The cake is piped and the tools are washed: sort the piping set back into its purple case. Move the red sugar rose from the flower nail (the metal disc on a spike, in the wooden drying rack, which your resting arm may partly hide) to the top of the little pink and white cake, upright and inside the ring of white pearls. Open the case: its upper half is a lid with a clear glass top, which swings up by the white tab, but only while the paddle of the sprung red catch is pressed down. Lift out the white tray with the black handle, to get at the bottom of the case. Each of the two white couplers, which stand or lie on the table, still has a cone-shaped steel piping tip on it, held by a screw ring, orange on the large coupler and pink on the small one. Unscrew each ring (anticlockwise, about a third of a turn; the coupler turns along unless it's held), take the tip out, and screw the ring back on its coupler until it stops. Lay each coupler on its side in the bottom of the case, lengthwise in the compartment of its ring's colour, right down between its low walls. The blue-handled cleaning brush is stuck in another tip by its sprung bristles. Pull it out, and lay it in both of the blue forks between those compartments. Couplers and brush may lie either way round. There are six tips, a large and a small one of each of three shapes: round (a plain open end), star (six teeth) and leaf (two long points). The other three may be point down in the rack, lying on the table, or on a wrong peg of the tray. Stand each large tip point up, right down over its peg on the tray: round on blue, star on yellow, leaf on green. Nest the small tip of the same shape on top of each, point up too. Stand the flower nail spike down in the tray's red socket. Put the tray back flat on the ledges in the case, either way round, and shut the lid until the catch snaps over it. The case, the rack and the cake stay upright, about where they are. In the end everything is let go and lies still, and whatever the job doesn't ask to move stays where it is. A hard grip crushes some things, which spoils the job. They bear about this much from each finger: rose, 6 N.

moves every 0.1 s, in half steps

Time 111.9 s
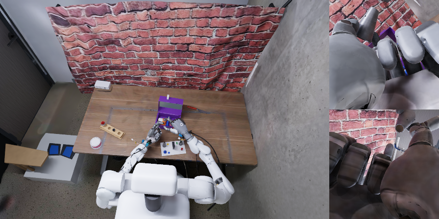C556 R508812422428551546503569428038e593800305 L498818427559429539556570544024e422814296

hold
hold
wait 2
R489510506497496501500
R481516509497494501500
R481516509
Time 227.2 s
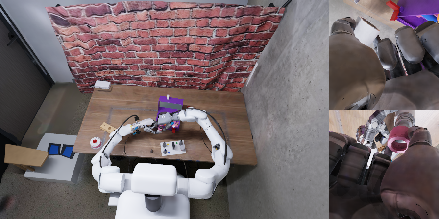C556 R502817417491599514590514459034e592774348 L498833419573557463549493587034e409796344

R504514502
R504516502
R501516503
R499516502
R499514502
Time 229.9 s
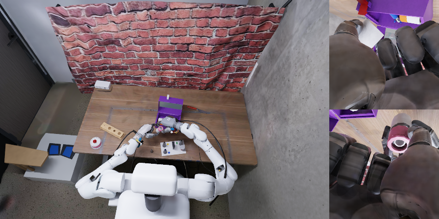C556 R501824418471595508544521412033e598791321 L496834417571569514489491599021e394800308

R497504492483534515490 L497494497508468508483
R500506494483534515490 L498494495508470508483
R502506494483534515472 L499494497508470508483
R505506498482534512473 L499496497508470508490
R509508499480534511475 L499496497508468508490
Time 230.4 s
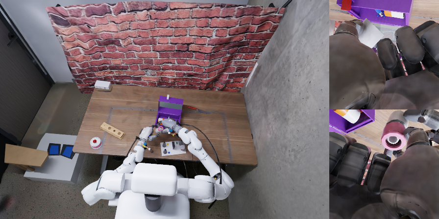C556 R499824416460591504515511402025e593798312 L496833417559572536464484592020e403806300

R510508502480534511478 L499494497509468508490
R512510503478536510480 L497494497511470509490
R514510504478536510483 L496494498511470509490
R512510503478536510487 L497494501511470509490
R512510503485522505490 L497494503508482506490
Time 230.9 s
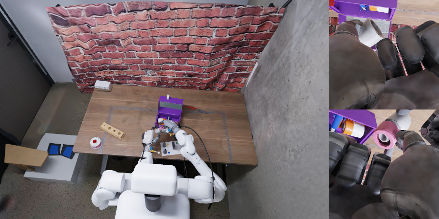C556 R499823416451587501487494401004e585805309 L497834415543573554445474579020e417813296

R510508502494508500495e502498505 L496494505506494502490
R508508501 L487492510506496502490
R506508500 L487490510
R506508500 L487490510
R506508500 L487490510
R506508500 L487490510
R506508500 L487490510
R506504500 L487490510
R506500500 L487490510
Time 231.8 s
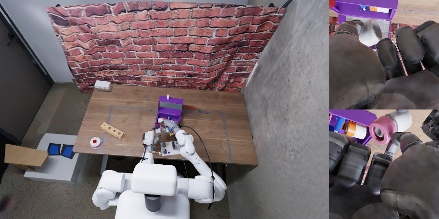C556 R499823416451587500486492401000e585804310 L497834415543572555444473579019e419813295

R506496500 L487490510
R506492502 L488490508
R507486503 L493494506
R510480502 L497496503
R512474503
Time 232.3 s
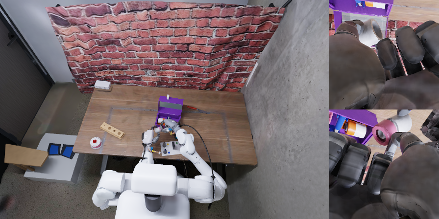C556 R500820415452587499485491402000e585804312 L495832417541571557443471577019e419813296

R511468505
R507476505 L506504496
R503488503 L506504496
L503504497
L503504499
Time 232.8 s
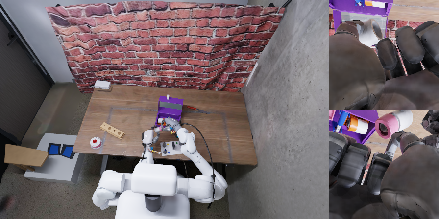C556 R501817416452588500485491402000e587803313 L495832416541571557443471577019e418813296

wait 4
R502498501504492500540 L500500500496508494490
R504496502510484498540 L500498500494514489490
R511496505514476497540 L490494502494518484490
R512496503517472496521 L490496502491524481490
R517498507517472496511 L485494505491524481490
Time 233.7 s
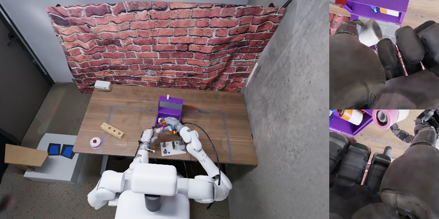C556 R502815416453588500502501400052e591800311 L497833415557569544453484587019e410810296

R515498506517472496500 L484492506493522482490
R515496506517472496500 L487494505491524481490
R515492506517470496500 L487500505491524481490
R514494508517470496500 L483498508493524482490
R514494508517470496500 L486500507490524483490
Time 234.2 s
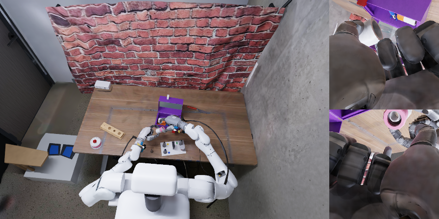C556 R504814416456590501532517407053e598793315 L496832415579558520475501597019e399804299

R510494507517470496500 L487500510490524483490
R510494507517470496500 L490498509491524481490
R508496506515470495500 L490500509491524481490
R510496507515470495500 L490502509491524481490
R504502506512480498500 L490502509493518486490
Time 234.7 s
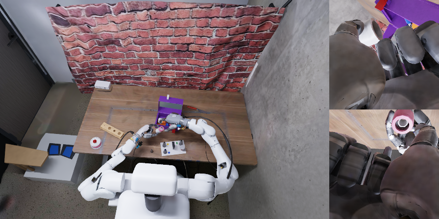C556 R507813417459591503555528422053e599788324 L495831415590543496499513599019e397802307

R498510506506488500500 L492504508495512491490
R494516500503492499500 L497502503495512491490
R493516501503492499500 L498502504495512491490
R495510502503494499500 L498502506496508494490
R497506501 L498502504
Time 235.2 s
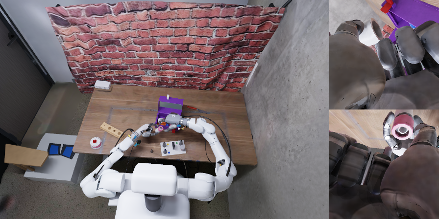C556 R506816417459591504561530426053e597787328 L495831416592536486509517598019e398803312

hold
hold
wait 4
R494508500
R488516502499500497500
R487522501498498495500
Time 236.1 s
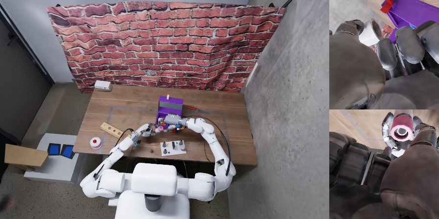C556 R504818417460592503561529427053e596788329 L495831416592536486509517598019e398803312

R488522502
R490518502
R494514500498500499500
R496512500
R496512500
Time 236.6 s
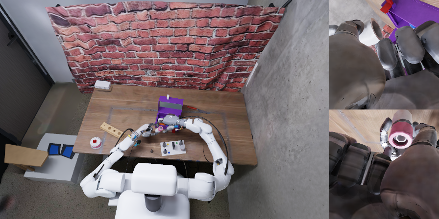C556 R502821418462592502562528427053e595789330 L495831416592536486509517598019e398803312

R494514500
R494514500
R496512498
R498508499
hold
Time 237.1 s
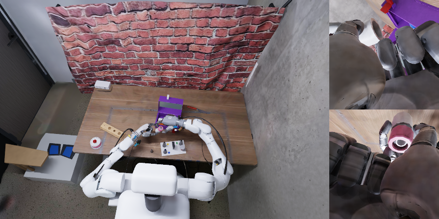C556 R501823418462592502562528427053e594789330 L495831416592536486509517598019e398803312

hold
hold
R501500498500500500460
R501500498500500500460
R501502498500500500469
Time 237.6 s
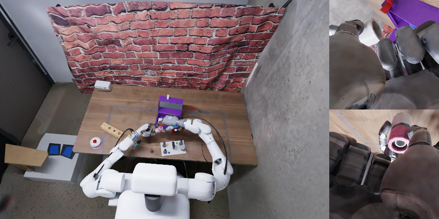C556 R501824418462592502562528427034e594789330 L495831416592536486509517598019e398803312

R500500500501500498470
R500500500501500498470
hold
hold
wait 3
R500500500501498503490
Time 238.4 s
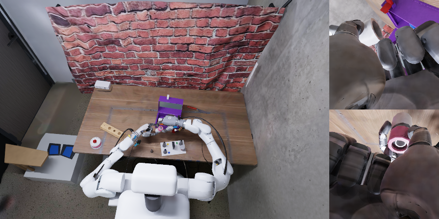C556 R501824418462593503562527427034e594789330 L495831416592536486509517598019e398803312

R500500500505498504490
R500500500505498504490
R500500500504498506490
R500500500506496507490
R500500500506496507490
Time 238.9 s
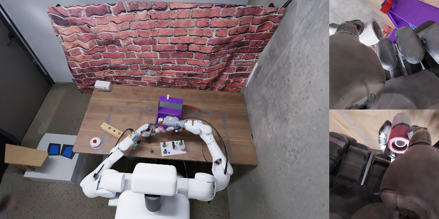C556 R502824418458591506563533430034e593790330 L495831416592536486509517598019e398803312

R500498500504498506490
R500498500504498506490
R499498502506498507490
R497498501505498504490
hold
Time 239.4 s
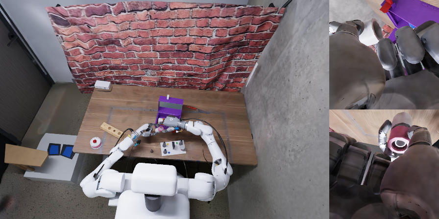C556 R502824418455589508563538432034e593790330 L494831416592536486509517598019e398803312

hold
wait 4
R500498500502498501490
R500498500502496501490
R500498500503496499490
R500498500503494499490
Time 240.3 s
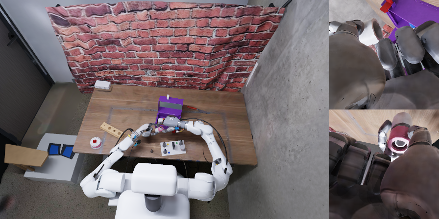C556 R502824418455589508564539434034e593790331 L494831416592536486509517598019e398803312

R500498500503494499490
R500498500503494499490
R499498497504494500490
R499498497504494500490
hold
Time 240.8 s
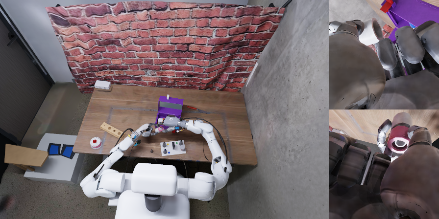C556 R502824418456589509567540437034e592789333 L494831416592536486509517598019e398803312

R498498499503496499490
R498498499503494499490
R499498497503494499490
R501498498504494500490
hold
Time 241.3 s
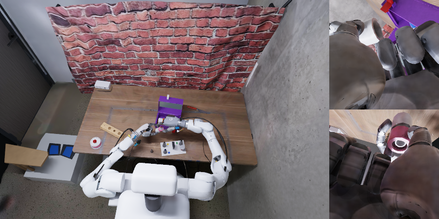C556 R502824418456589510569541440034e592788335 L495831416592536486509517598019e398803312

hold
hold
hold
hold
R498500499500496500490
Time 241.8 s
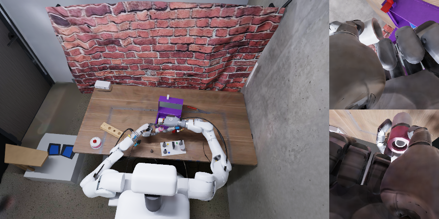C556 R502824418456589509570541441034e591788335 L495831416592536486509517598019e398803312

R498500499503496499490
R500500500503496499490
R500500500503494499490
R500498500503494499490
R500498500503494499490e508484512
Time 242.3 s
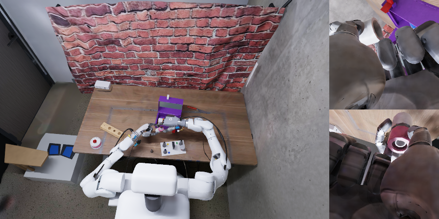C556 R502824418457590510573541445034e591786338 L495831416592536486509517598018e398803312

Re508482512
R498500499503494499490
R498500499503494499490
R500500500503494499490
hold
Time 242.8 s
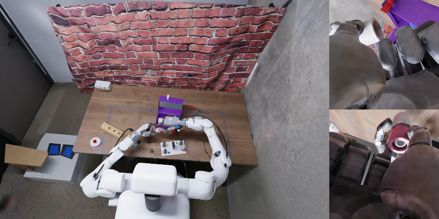C556 R502824418457590510575542449034e591784340 L495831416592536486509517598018e398803312

Re506488507
Re507488503
hold
hold
hold
L500500500502498501540
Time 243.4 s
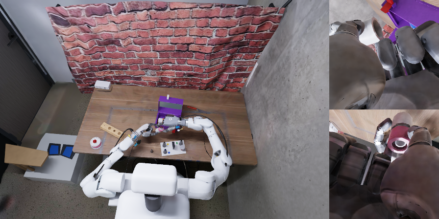C556 R502824418457590510576542449034e592782341 L495831416592536486509516598022e398803312

L500500500502498501540
L500500500500500500534
R507504505 L500498500501500498511
R505504504 L499498502501500498505
R503504503
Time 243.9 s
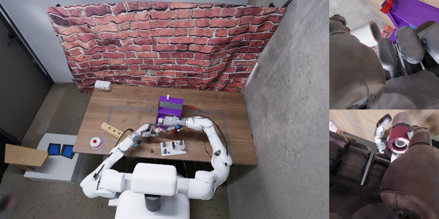C556 R502823417456589510575542450034e592782341 L495832416592536486509516598059e398803312

hold
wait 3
R500502500500502500490 L500498500501498503500
R500500500498506499490 L500498500503498503500
R501500498492514494490 L501500498509496510500
R498498499486522492490 L501504503512492514500
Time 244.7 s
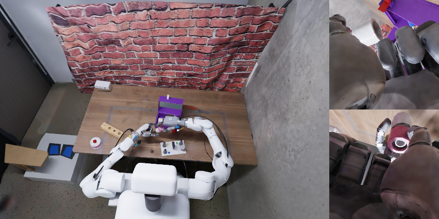C556 R502824418460591509572537442034e594783338 L495832417591541490506513599060e398802312

R495496496484524491490 L504500502513492514500
R494496493484524491490 L503500499515492517500
R494496493484524491490 L502500501515492517500
R494496493483526493490 L504500502513492514500
R494494493483526493490 L504500502513492514500
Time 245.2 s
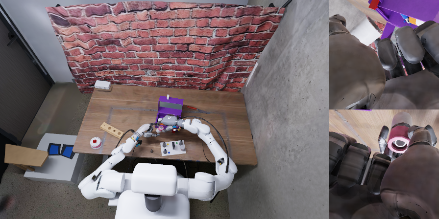C556 R502824418470595503559521422034e598786330 L495832418584554502498500600060e397802309

R493494495483524493490 L503502499515492517500
R493492495485524494490 L503500497515492517500
R495492496486524492490 L505500498513492514500
R493494495491514496490 L505498498508496508500
R493494497 L503500497
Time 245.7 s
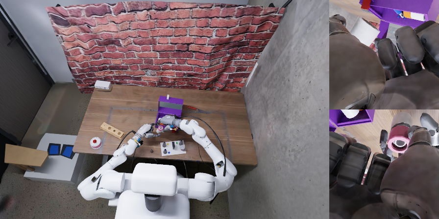C556 R501823418475597497545509411034e598788327 L496832418578562511493490599060e396802307

hold
hold
hold
hold
L498498499502500501460
L498500499500500500460
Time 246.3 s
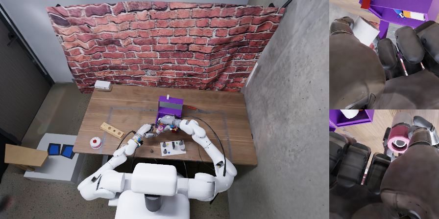C556 R501823417475597497545509411034e598788327 L496832418578562512493490599036e396802307

L500500500500500500464
L501500498500500500469
L501500498500500500469
L501500498500500500469
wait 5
R502500501501498498490 L500500500500502500490
R500498500503496499490 L500500500497504501490
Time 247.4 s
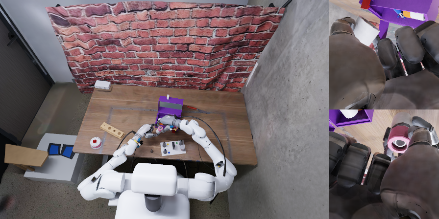C556 R501823417475597497546509411034e598788327 L496832418578562511493490599035e396802307

R500498500503494499490 L500500500497506501490
L499500502499506502490
R500500500500494500490 L500500500499506502490
L500500500497506501490
R500500500502496501490
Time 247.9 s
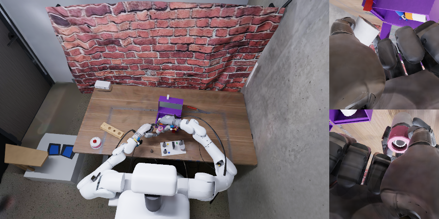C556 R501823417476597497549510413034e598787328 L496832418578563507497492600035e395801309

R501498498503494499490 L499500502500506500490
R499498497503494499490 L499500502500506500490
hold
hold
hold
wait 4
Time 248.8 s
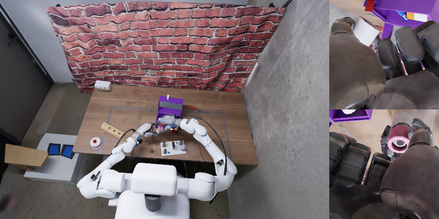C556 R501823417476597498551511415034e598786329 L496832418578562505500492600035e395800311

R500500500500496500490 L500500500497504501490
R500500500500494500490 L500500500497506501490
R500500500503492499490 L499500502497508501490
R500500500503490499490 L499500502497510501490
R500500500504488500490 L499500502497512501490
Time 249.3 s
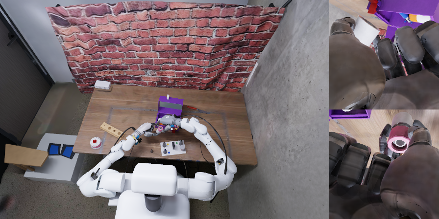C556 R501823417477597498556512418034e598785331 L496832418578563498507494600035e394799314

R500500500504488500490 L499500502497512501490
R500500500503488499490 L499500502497510501490
R500500500503488499490 L498500504496510500490
R498500499503488499490 L499500502495512502490
R498500499503488499490 L498500504497512503490
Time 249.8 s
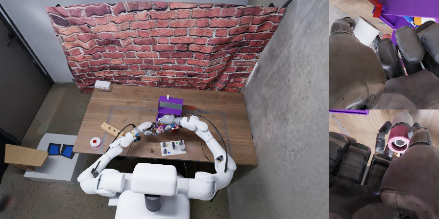C556 R502823417478598499564514424034e597784334 L496832418576563488517498599035e394798318

R500500500503492499490 L498498504499506502490
hold
hold
hold
hold
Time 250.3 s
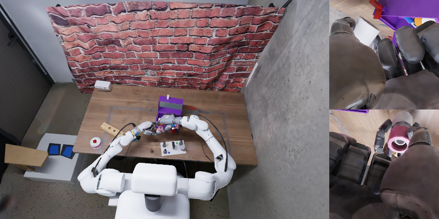C556 R502823417478598499566514426034e597783335 L496833418576564487519498598035e394798320

hold
hold
R499502497501498503490 L500498500500502500490
R501502498502496505490 L500498500498504499490
R501502498504494506490 L500498500498506499490
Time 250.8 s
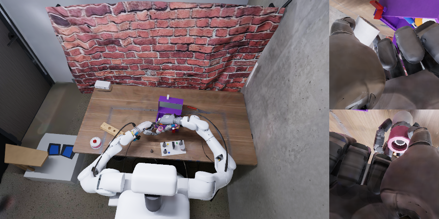C556 R501822417477597500567516427034e597783335 L496833418576564486520499598035e394798321

R500504500506494507490 L499500502498508499490
R502504501506494507490 L499500502497508501490
R502504501505494509490 L501500503497506501490
R503502499505494509490 L502498501498506499490
R503502499505494509490 L502498501498508499490
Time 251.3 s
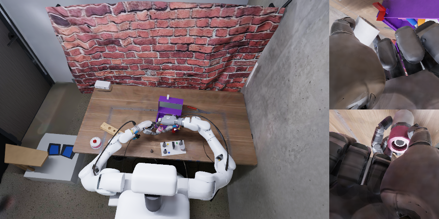C556 R501823417469595504570525433034e596783335 L496832418574564480526501597035e395797324

R502502501506494507490 L500500500497508501490
R502502501506494507490 L499500502497508501490
R502500501505496504490
hold
hold
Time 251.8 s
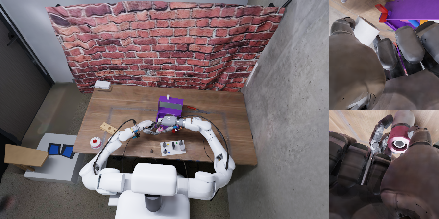C556 R501824417466594506571530436034e596784335 L496832418573564476530502595035e396797326

hold
R500502500 L499500502500498500490
R500504500 L499500502503494499490
R498504499497506501490 L500500500503490499490
R499504497495510502490 L499500497503488499490
R498504495495512502490 L500500496504490500490
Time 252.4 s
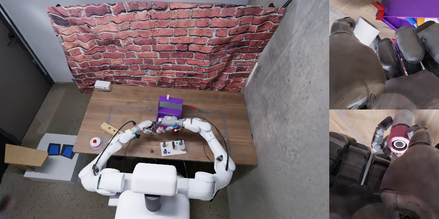C556 R501824418465594506567529432034e596785333 L496832418575564482523500597035e395797323

R500502496496514500490 L500500496504490500490
R500502496496514500490 L500500496503488499490
R500502496495514502490 L500498496503488497490
R500502496495514502490 L500500496503490499490
R500502496495514502490 L502500496503490499490
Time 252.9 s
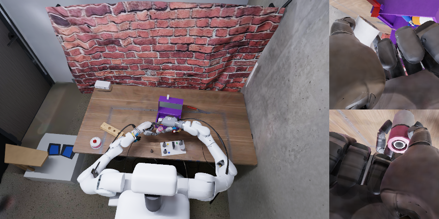C556 R501824418465594507558527423034e598787327 L496833418577564492514497599035e394798318

R500502496496512500490 L502498496504488500490
R500502496496512500490 L502500496503488499490
R500502496495514502490 L502498496503490497490
R500502496495514502490 L502498496505490498490
R500502496496514500490 L500500496503488499490
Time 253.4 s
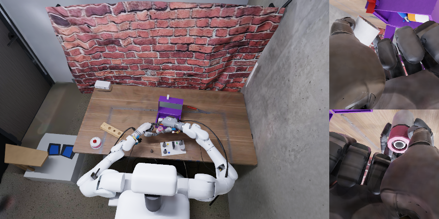C556 R501824417465593507548524416034e599790322 L496833418578563502503493600035e395800313

R500502496496514500490 L502500496503488499490
R500502496496514500490 L502500496503488499490
R500502496495514502490 L502500496503490497490
R500502496497508501490 L502498496503494499490
R500502496
